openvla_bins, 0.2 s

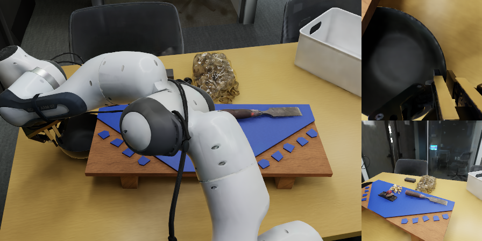R -386 64 1138, 13 67 73, -83 48 -29, 14. Camera 920, 0 -71 -71

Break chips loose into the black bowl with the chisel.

129 127 127 129 130 128 104
